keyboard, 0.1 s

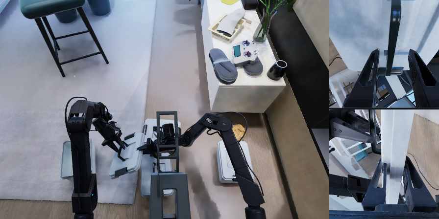R -140 965 361, -93 35 -6, 35 88 -32, 19. L -239 961 368, 54 68 -51, 83 -53 18, 33. Camera 1291, -1 85 53, 100 2 0

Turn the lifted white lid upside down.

R> r1 s2 x19
